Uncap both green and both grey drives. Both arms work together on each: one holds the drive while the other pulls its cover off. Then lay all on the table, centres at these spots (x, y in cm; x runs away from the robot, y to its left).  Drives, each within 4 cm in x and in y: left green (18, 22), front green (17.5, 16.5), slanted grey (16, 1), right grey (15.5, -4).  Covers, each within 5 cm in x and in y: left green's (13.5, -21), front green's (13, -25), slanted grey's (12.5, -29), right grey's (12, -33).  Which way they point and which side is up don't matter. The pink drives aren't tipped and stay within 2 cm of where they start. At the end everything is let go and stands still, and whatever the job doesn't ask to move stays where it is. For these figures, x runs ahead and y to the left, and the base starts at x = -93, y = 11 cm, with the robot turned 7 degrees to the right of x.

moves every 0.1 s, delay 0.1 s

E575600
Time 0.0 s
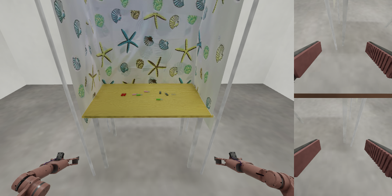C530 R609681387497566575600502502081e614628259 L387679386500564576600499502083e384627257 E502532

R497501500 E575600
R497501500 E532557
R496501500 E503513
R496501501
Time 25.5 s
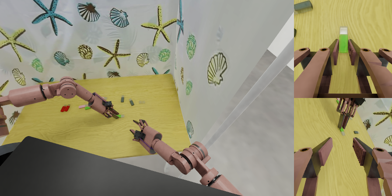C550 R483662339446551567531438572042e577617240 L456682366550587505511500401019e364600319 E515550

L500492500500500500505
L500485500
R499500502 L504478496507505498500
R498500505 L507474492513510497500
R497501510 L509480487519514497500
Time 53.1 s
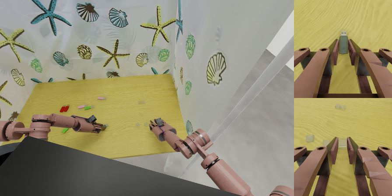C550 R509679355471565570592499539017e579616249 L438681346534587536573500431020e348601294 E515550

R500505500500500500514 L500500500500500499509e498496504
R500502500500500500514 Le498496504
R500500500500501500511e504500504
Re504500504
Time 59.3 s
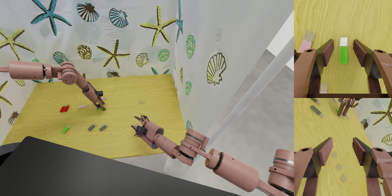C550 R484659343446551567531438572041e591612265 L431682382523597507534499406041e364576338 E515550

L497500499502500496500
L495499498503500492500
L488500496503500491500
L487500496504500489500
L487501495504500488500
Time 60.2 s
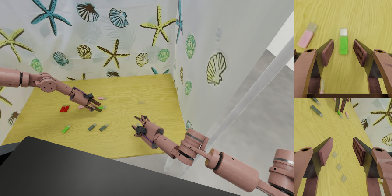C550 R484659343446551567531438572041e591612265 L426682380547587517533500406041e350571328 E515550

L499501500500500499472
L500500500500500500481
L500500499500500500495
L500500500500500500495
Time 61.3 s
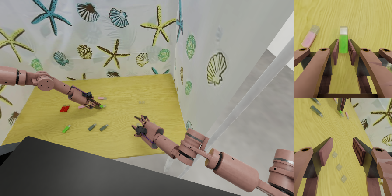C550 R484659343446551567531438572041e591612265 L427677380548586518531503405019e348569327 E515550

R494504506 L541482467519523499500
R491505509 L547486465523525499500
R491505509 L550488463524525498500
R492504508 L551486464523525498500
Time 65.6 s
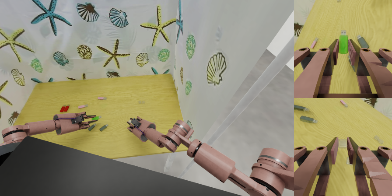C550 R477671350450561561564480574017e574605265 L427667351544568558544541420019e351599251 E515550

R499509499486511510500 L448506490490467492500
R499516499492506506500 L448506490490467492500
R499524499498502502500 L449506491490467492500
R500519499 L449506491490467493500
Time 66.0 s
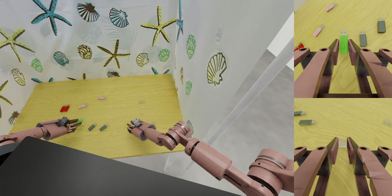C550 R476677349449565557574499567017e571603266 L404670347521574564582522447019e365599232 E515550

R499510499 L450504492490467493500
R500504500500500500514 L451504492490467492500e514509501
R500502500500500500514 L452504493491468492500e506510509
R500500500500500500511 L462505495492473494500
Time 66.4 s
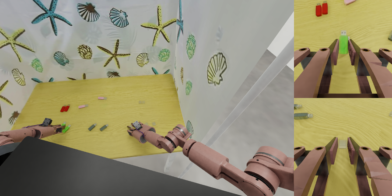C550 R476682348450565557575500567024e568600267 L382673341499583556600506493019e374602229 E515550

L472505497493476495500
L482512499497487497500
L488518501500497499500
L493517497
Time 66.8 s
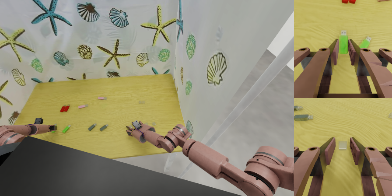C550 R476681349449565557575500567030e568600267 L372677340491586549598500519019e376606234 E515550

L497510499
L500505500500500500514
Re501497504 L500502500500500500513
Re501497504 L500500500500500500509
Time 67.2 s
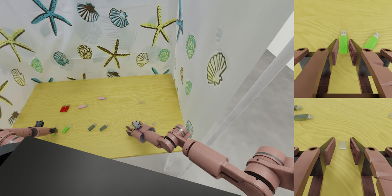C550 R476681349449565557575500567030e568600267 L370681339490587549598500520025e376606233 E515550

hold
hold
hold
hold
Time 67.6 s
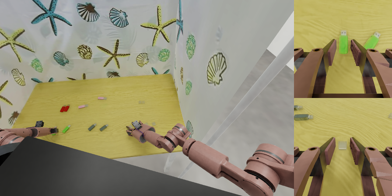C550 R476681349449565557574499567030e568599268 L370681339491587549598500520030e376606233 E515550

hold
hold
hold
R500490499 L500492500
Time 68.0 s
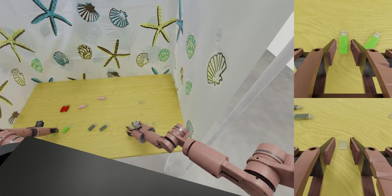C550 R476681349449565557574499567030e569600267 L370681339491587549598500520030e376606233 E515550

R500479499 L500484500
R497469487500500501514 L490472499500500500514
R496462475500500501514 L481465498500500500514
R496470476500500500509 L481473499500500501509
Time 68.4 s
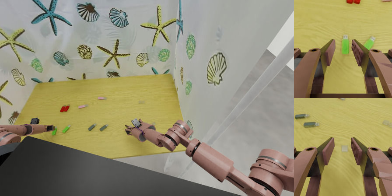C550 R476671345449565557575500566038e573605264 L368673339491587549598499520039e372603233 E515550

R497479481 L485482499
R498490490 L492492499
R499497498 L497497500
hold
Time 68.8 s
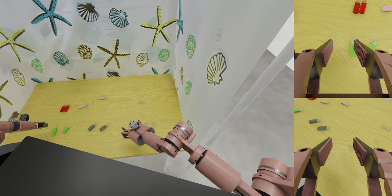C550 R475663338449565557575500567043e575609260 L362666339490587549598501520043e365598233 E515550

hold
hold
hold
hold
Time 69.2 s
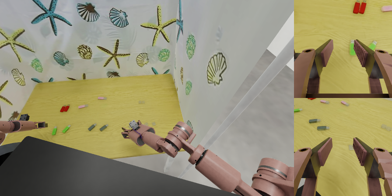C550 R475664338450565557575500567043e575609260 L362666339490587549598501520043e365598233 E515550

hold
hold
hold
hold
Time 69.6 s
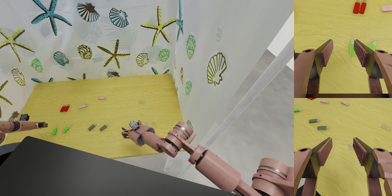C550 R475664338450565557575500567043e575609260 L363666339490587549598501520043e365598233 E515550

hold
hold
hold
hold
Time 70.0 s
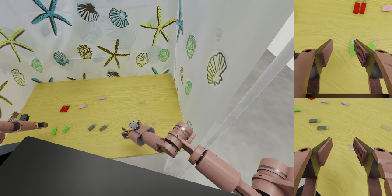C550 R475664338450565557575500567043e575609260 L363666339490587549598501520043e365598233 E515550

done
